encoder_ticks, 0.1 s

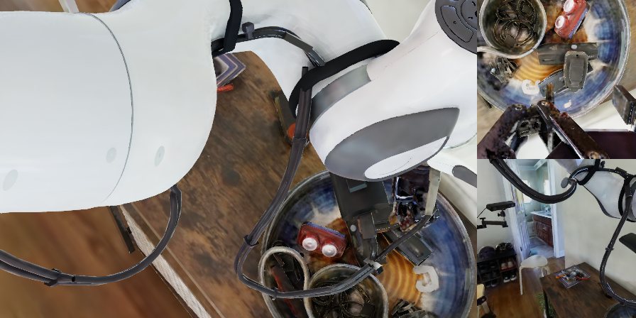R joints -32 38 13 -89 -10 126 14, 656 -256 167, 0 0 -100, 49 87 0, 63. Camera 316 -385 950, 27 32 -91, 77 -64 0
1681,2485,2200,1036,1933,3486,2203,63

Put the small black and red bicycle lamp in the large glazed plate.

1679,2479,2200,1021,1934,3496,2204,62
